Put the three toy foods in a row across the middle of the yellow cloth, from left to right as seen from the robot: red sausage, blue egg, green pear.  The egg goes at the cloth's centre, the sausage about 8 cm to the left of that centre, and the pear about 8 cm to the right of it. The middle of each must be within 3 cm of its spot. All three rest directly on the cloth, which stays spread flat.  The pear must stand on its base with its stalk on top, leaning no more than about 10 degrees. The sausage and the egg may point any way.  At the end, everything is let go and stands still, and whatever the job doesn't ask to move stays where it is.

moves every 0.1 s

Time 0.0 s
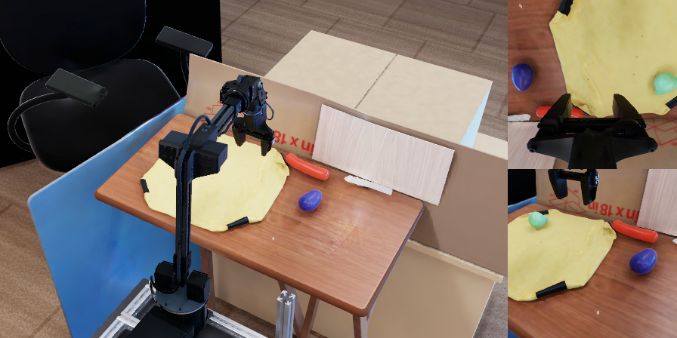C542 R505717510504600504415502552052

R510501499
R520505497
R531506496498502501500
R537507495497503502500
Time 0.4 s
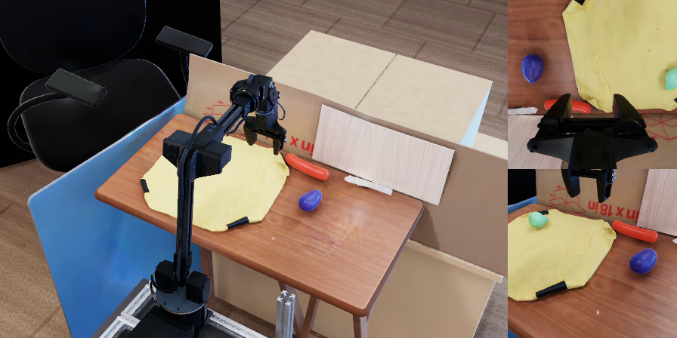C542 R513716510506600506414502550052

R530509495497504503500
R530509494496504503500
R533508495496502503500
R535509495496503503500
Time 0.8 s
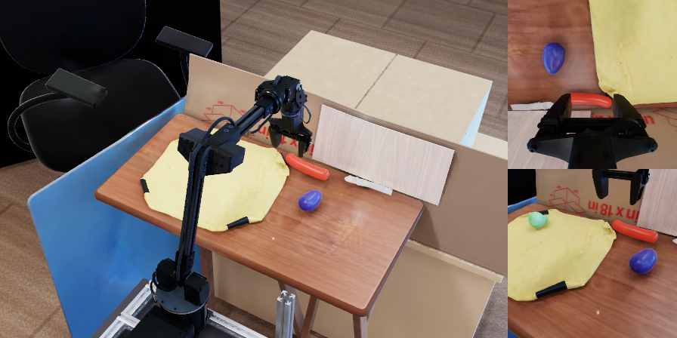C542 R526717509505600504415502552052

R531510494496503504500
R526509494497503504500
R522509495497502503500
R518508496497502502500
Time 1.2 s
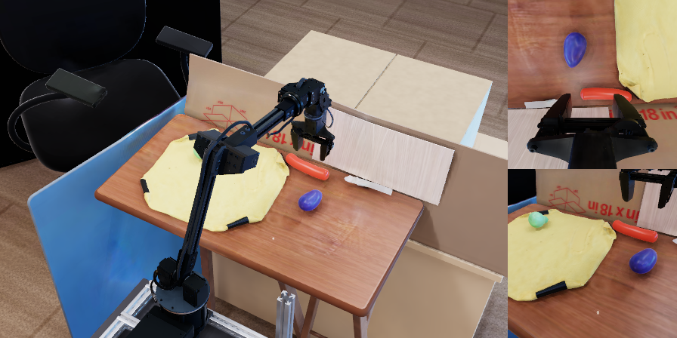C542 R536718508504600503416502554052

R510507497497502502500
R507507498497501503500
R507506498497501503500
R508507497498501502500
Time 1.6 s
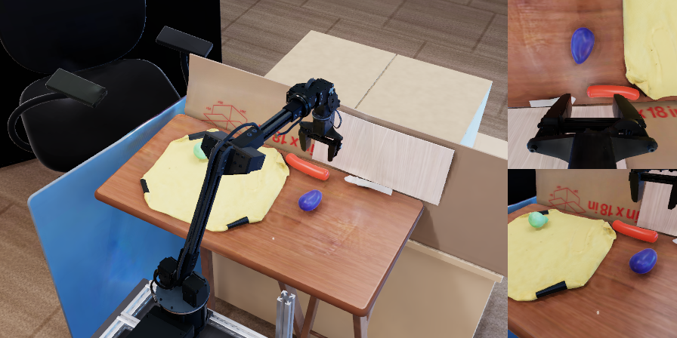C542 R540718508503600502416502554052

R507506497
R506506497498501502500
R506507498498501502500
R506507498497501503500
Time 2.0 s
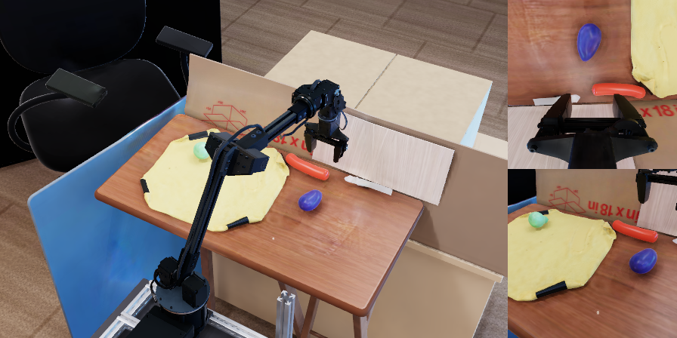C542 R543719507503600502416502554052

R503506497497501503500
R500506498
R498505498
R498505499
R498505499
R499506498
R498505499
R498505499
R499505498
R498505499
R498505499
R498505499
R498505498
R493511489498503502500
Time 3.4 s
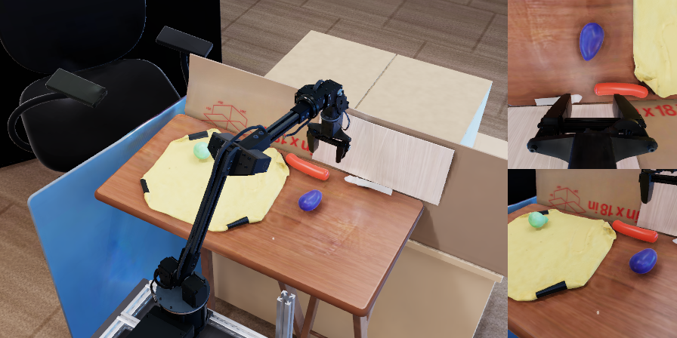C542 R543720507502600501416502554052

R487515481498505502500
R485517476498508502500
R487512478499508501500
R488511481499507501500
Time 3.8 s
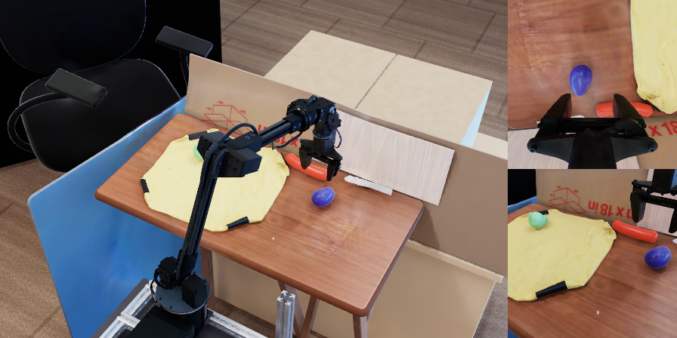C542 R539725499501600500420501560052

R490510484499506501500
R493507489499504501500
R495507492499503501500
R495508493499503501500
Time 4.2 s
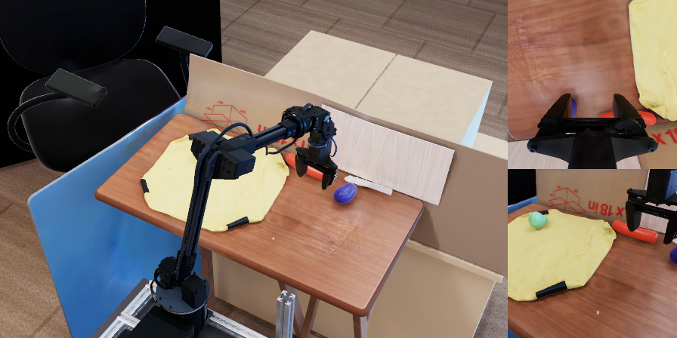C542 R537727496502600500422502563052

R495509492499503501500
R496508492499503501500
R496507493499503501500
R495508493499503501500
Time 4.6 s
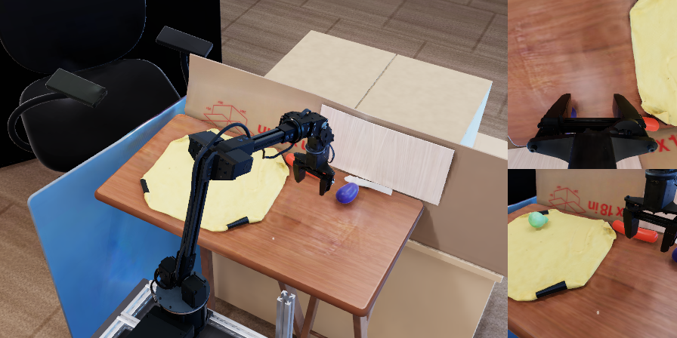C542 R535729493502600500423502564052

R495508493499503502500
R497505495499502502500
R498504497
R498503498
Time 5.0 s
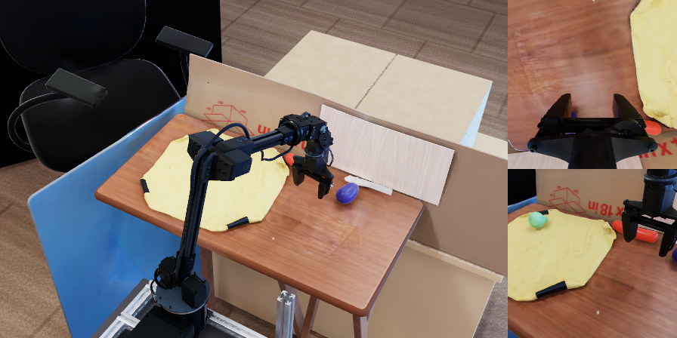C542 R535730492501600499424501565052

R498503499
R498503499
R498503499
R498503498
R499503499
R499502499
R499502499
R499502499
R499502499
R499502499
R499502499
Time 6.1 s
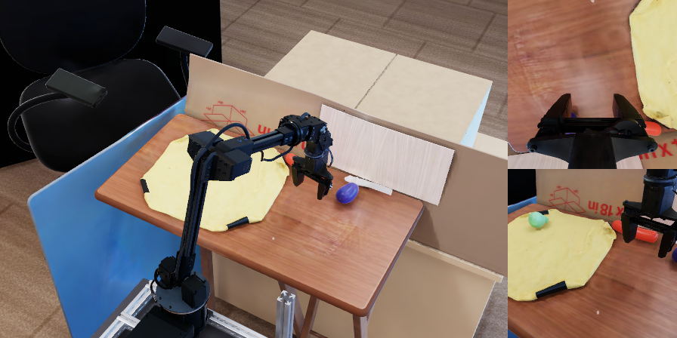C542 R535731492501600499424501565052

hold
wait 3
R508500502
R517499505499502500500
R528498508
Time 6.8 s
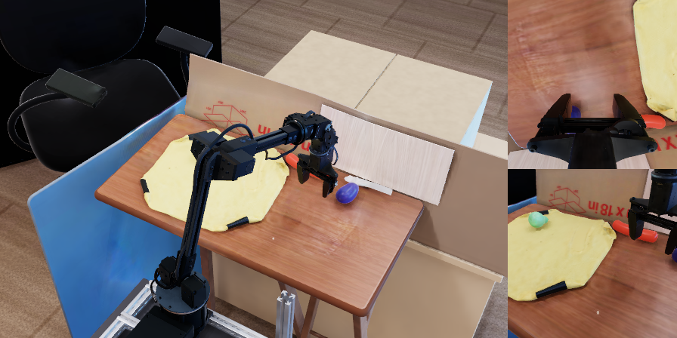C542 R539730494502600500426501567052

R530500508499502501500
R521501505
R518501504499501501500
R517500505
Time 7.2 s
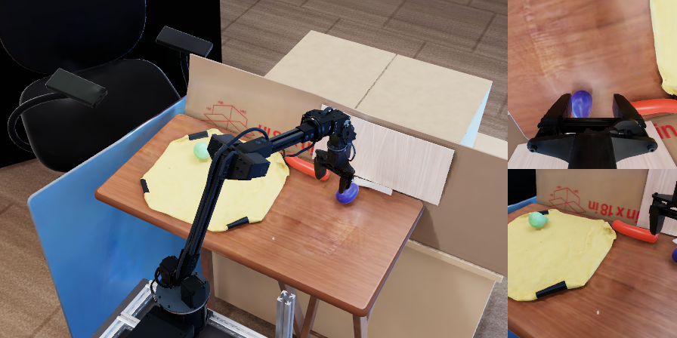C542 R547729496501600500428501569052

R517501505499501500500
R513502504
R509502502
R508503501
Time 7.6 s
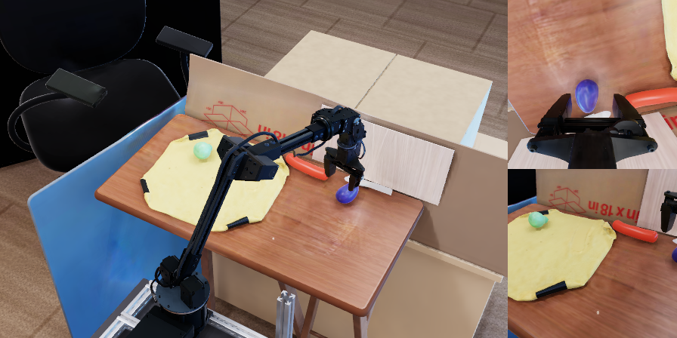C542 R552729498501600500429501570052

R507503501
R508503501
R507504501499500501500
R507504502
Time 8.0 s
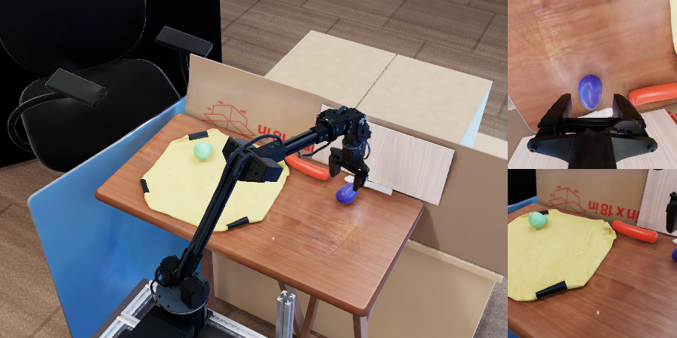C542 R554730498501600500430501571052

R505503501
R503503500
hold
hold
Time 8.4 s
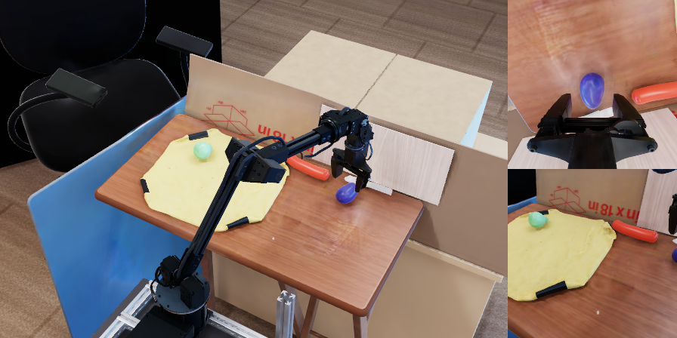C542 R555731499501600499430501571052

hold
hold
hold
hold
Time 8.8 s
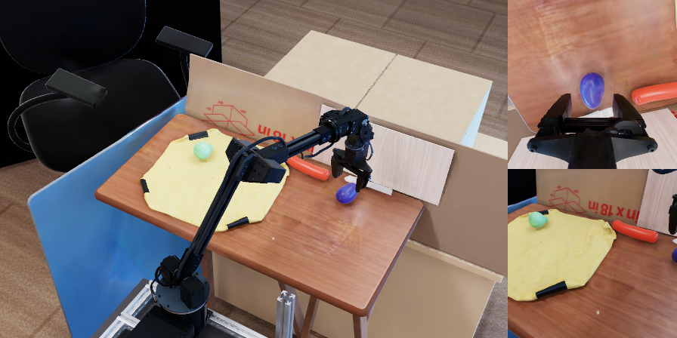C542 R556731499500600499429501571052

hold
R499509500
R499516499500498500500
R498520499
R498517499499498501500
R499514499
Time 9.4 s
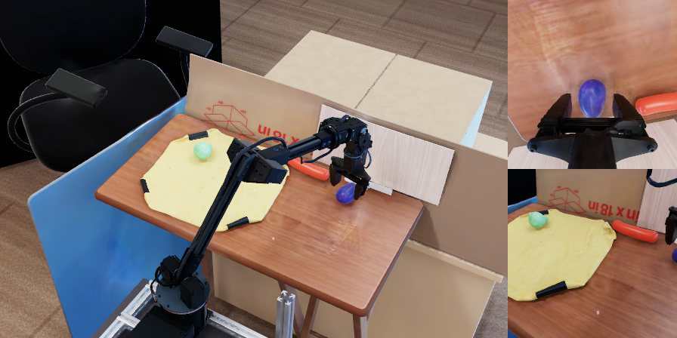C542 R555737498499600498427501569052

R500511501
R499511500
R499510500
R498510500
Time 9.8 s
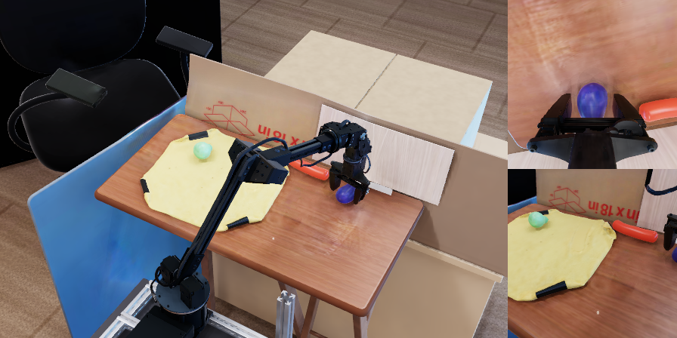C542 R555740498499600498427501569052

R499510500
R499508500
R499504501501500499494
R499502501501500499494
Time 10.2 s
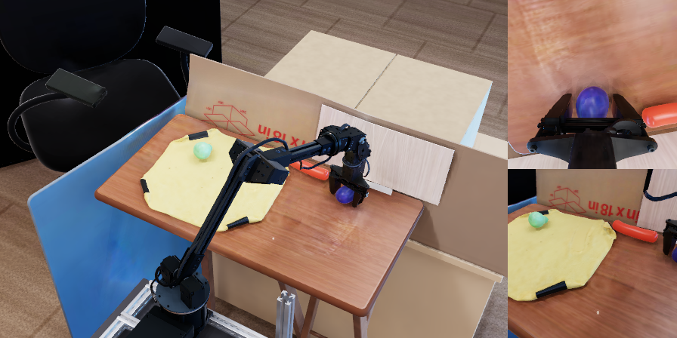C542 R555742498499600498427501569048

R499502500500500500488
R500501501500500500488
R500499501501500499488
R499501500500500500488
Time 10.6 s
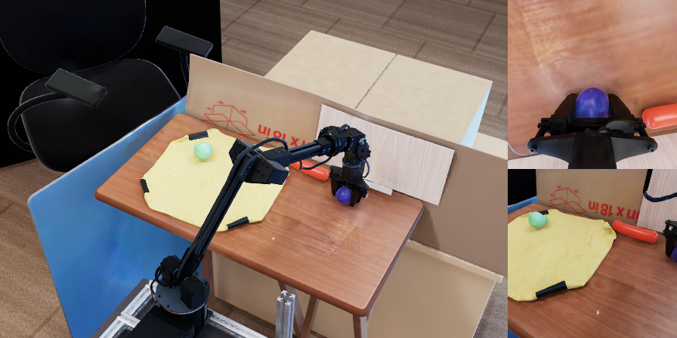C542 R555742498499600498427501569038

R500500501500500500494
R500500501500500499494
R500500501501500499494
R499501500501500500504
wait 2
R499489501
R499478501
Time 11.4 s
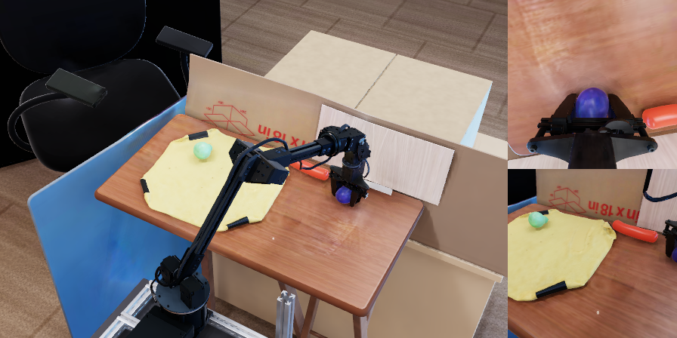C542 R555742498499600497427501569037

R487469503500499500500
R477460507501498498500
R469470509501497498500
R461485512501495499500
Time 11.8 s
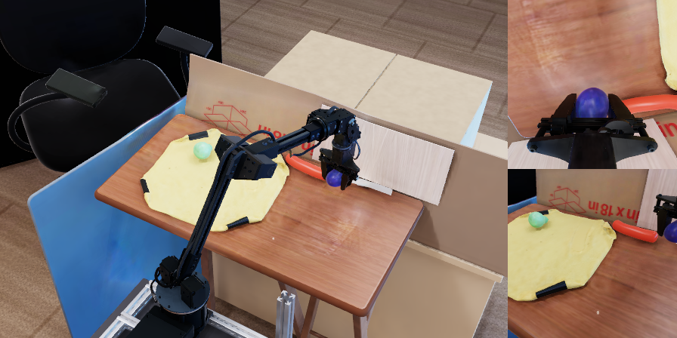C542 R549731499500600499427501568037

R461493511500496500500
R462494511500496499500
R462495511501495498500
R461497511501495499500
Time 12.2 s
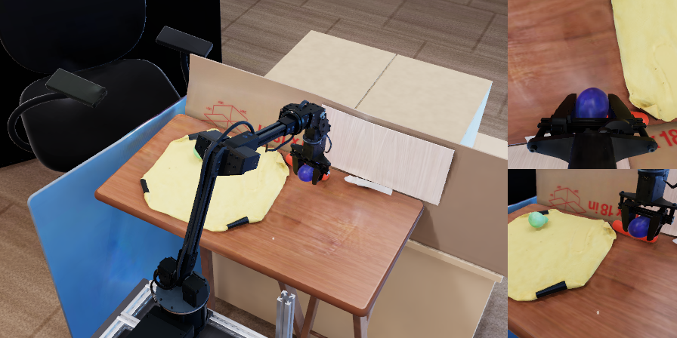C542 R532730502498600497423501563037

R462497510501495499500
R462497510501495498500
R461498510500495499500
R461497511501495499500
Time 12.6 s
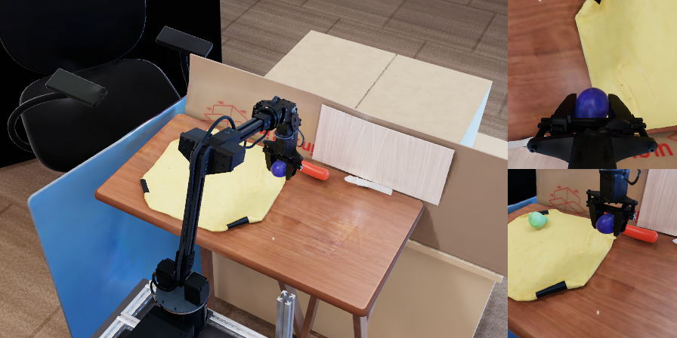C542 R518730505499600497419501559037

R461498510501495499500
R462497510501495498500
R462497510501495499500
R461498509501495499500
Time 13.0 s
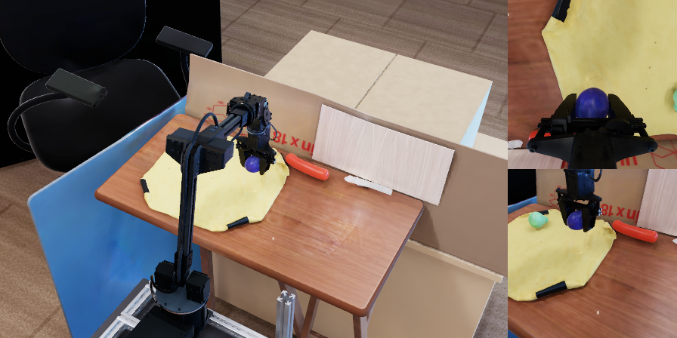C542 R503730509499600496417501555037

R463498509501495499500
R463500509501495499500
R462503509501496499500
R471504506500497499500
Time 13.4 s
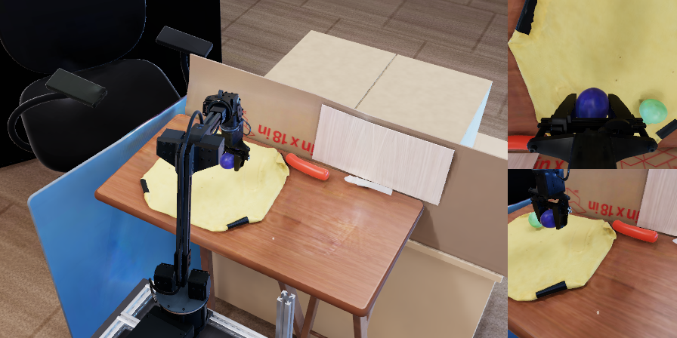C542 R491730511499600497415501552037

R477509505500497499500
R481514504
R483514503500498500500
R489515501
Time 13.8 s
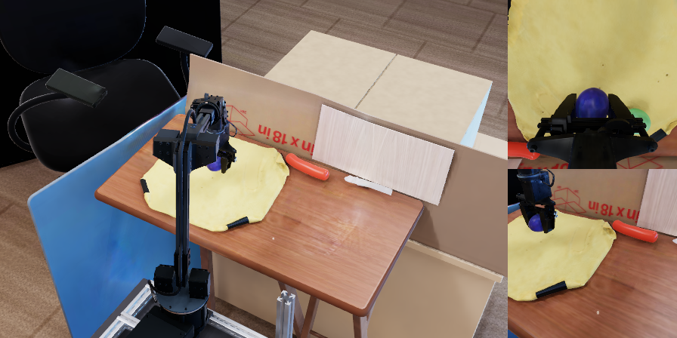C542 R484734513500600498413501549037

R494514501
R496513500
R496511500
R496508500
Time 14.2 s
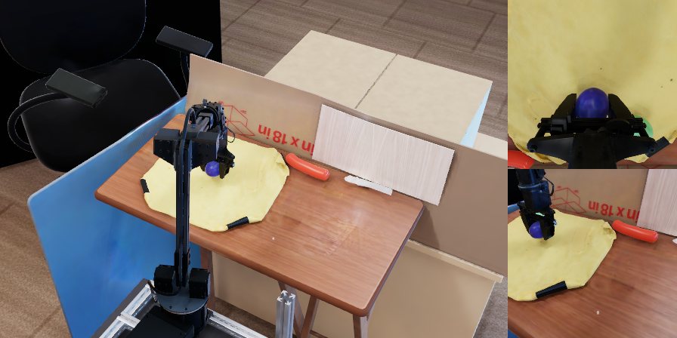C542 R483738514500600498413501549037

R497508500
R497508500
R497509499
R498508499
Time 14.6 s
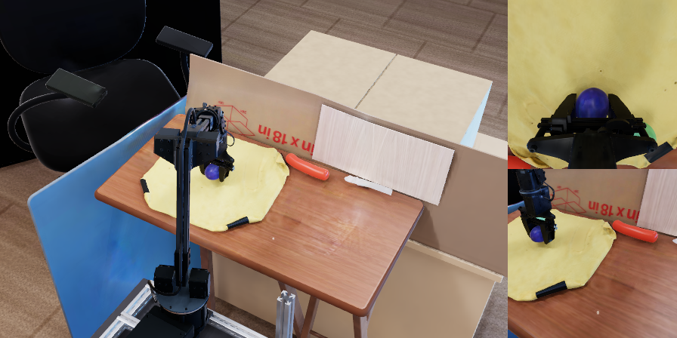C542 R483741514500600498413501549037

R498505500500500500515
R497503500500500500515
R498502500500500499510
R498502500
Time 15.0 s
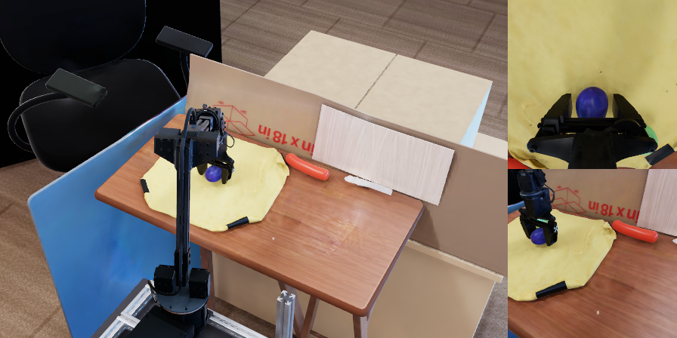C542 R483741514500600498413501549051

R498501500
R498502500
R498502500
R498502500
R499501500
hold
R499501500
R499501500
R499501500
R498501500
hold
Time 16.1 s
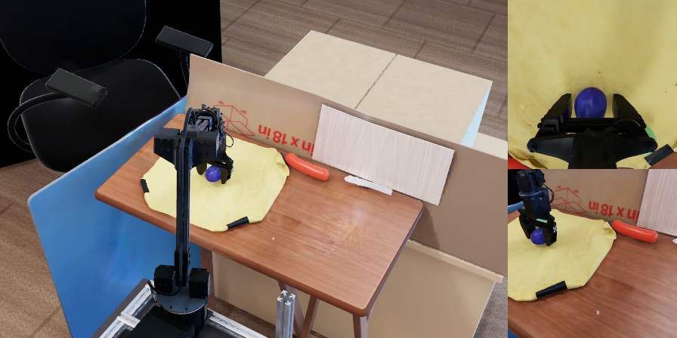C542 R482741514501600498413502549051

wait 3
R500491500
R500481500
R498469506497500502500
R497459514495500504500
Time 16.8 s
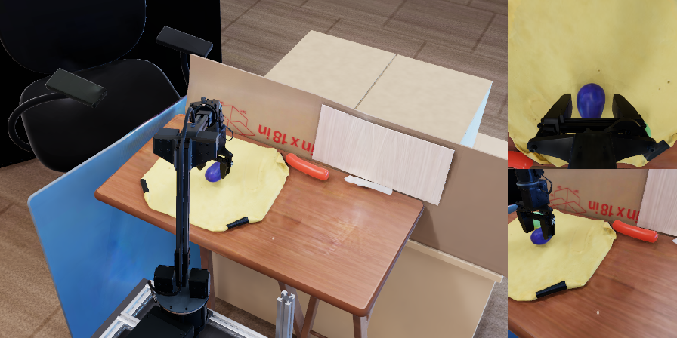C542 R482734514500600493413503549051

R493468526493499506500
R490482531490498508500
R491494526490498507500
R492499523492498505500
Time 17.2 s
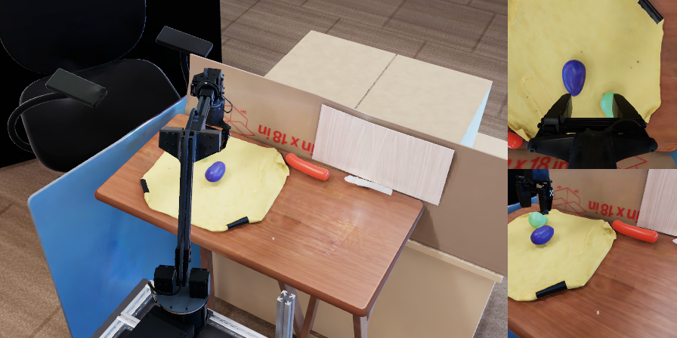C542 R479727524492598481412502548051

R493500521494498504500
R493501519495499504500
R494501515495499504500
R496500511496499503500
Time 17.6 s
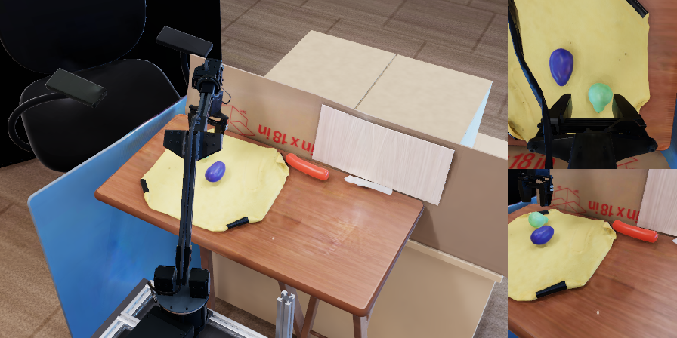C542 R477727531489596474411502546051

R497503507498500502500
R497505505498500502500
R496505504
R497505504
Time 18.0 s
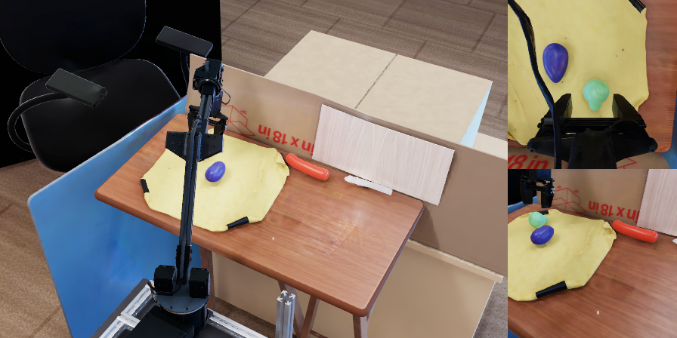C542 R476729533487595472411502546051

R496504504498500502500
R497502503
R498502502
hold
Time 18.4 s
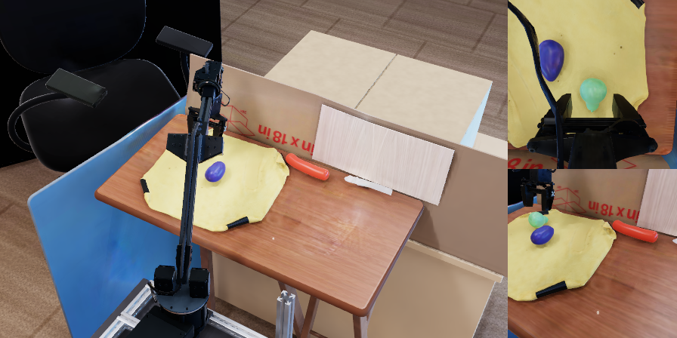C542 R476731535487595471411502546051

R499497499
R499496499
R499497499
R499497499
R499497499
R499497499
R499496499
R499496500
R498496500
R499496499
R499497499
R498505498496500503500
R498512497494500504500
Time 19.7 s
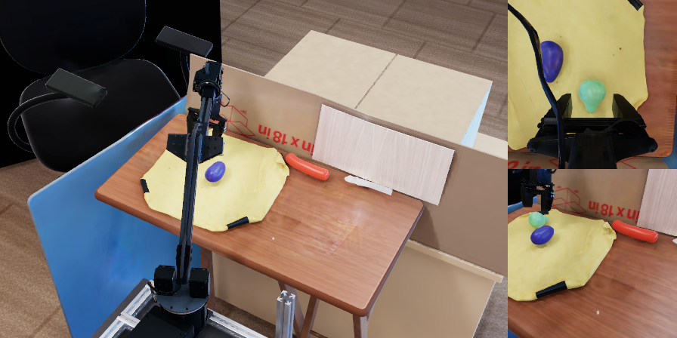C542 R475732534485594468411501546051

R499515497493500504500
R499512497494500504500
R499508498497500503500
R500506498498500502500
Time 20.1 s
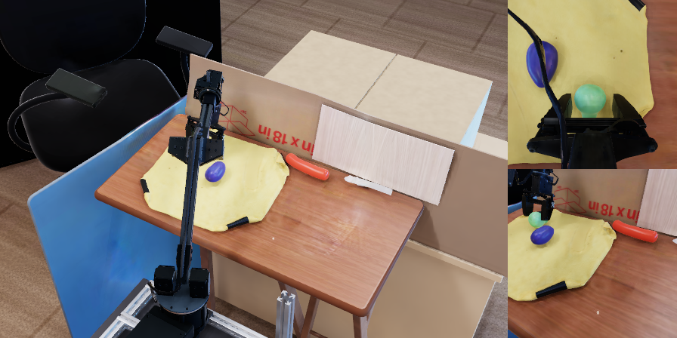C542 R474737534483591462411502545051

R500504498498500502500
R500506497497500502500
R500507498497500502500
R500507498497500502500
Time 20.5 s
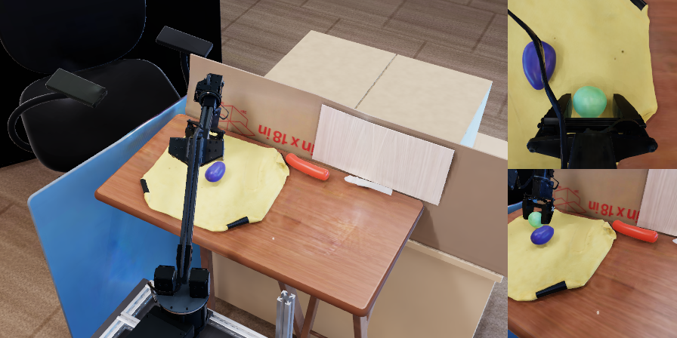C542 R474740533482590459411502545051

R500504499499500502494
R501500500500500502494
R501498499500500502488
R501497500500500501488
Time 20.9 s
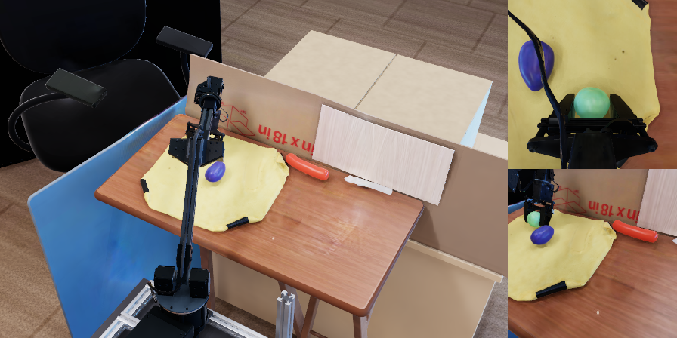C542 R473741533481589458411502545041

R502497500500500501488
R502497500500500501488
R502498500500500501494
R502498500501500501494
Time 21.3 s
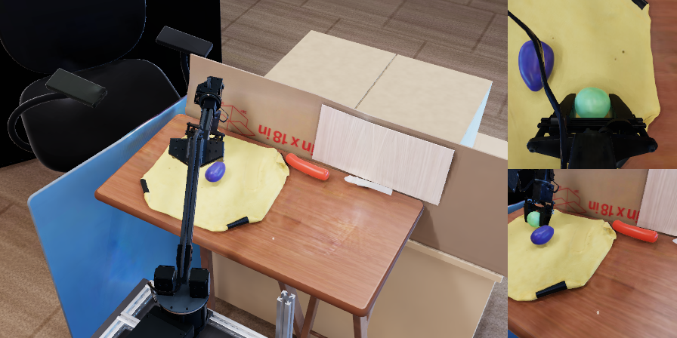C542 R473741533481589458411502545040

R502498500500500501494
R502497500500500501504
R502497500
R502498500
R502498500
R502497500
R502498500
R502498500
R502498500
R502497500
R502497500
R502498500
R502498500
R502488499506500501500
R501478498511500500500
R502471497516500499500
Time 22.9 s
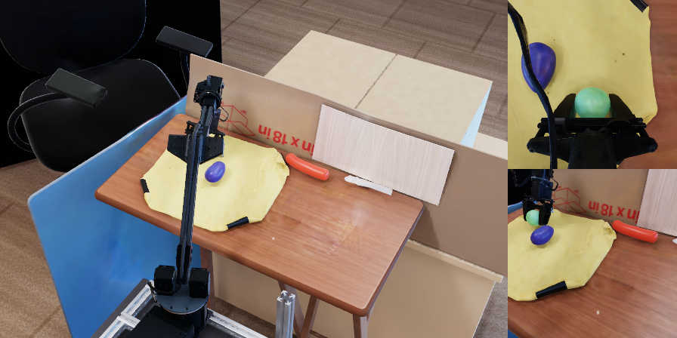C542 R474738532481592466411498545040

R503469497520500498500
R505472494521500498500
R507476491520500497500
R510479489520501496500
